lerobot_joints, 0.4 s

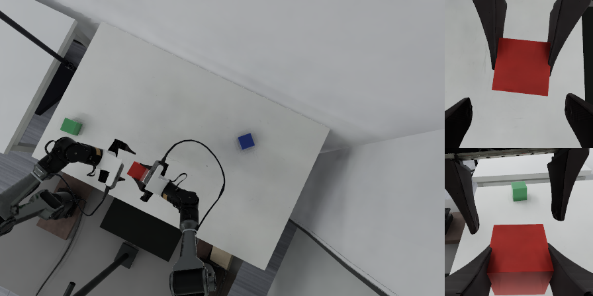R joints 33 100 -48 -77 -52 46, 240 58 156, 5 93 -37, 100 -6 -2, 44. L joints -17 81 -57 -35 62 81, 241 112 168, 5 -51 -86, -100 -9 -1, 88. Camera 368 -199 1325, 6 4 -100, 44 -90 -1
{"right_j1.pos": 33.1, "right_j2.pos": 99.8, "right_j3.pos": -47.6, "right_j4.pos": -77.1, "right_j5.pos": -51.5, "right_j6.pos": 45.5, "right_grip.pos": 49, "left_j1.pos": -17.2, "left_j2.pos": 81.1, "left_j3.pos": -56.7, "left_j4.pos": -34.9, "left_j5.pos": 62.2, "left_j6.pos": 81.4, "left_grip.pos": 100}

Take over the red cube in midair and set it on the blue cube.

{"right_j1.pos": 33.1, "right_j2.pos": 99.8, "right_j3.pos": -47.6, "right_j4.pos": -77.1, "right_j5.pos": -51.5, "right_j6.pos": 45.6, "right_grip.pos": 39, "left_j1.pos": -3.0, "left_j2.pos": 70.9, "left_j3.pos": -50.1, "left_j4.pos": -41.5, "left_j5.pos": 63.4, "left_j6.pos": 80.6, "left_grip.pos": 100}
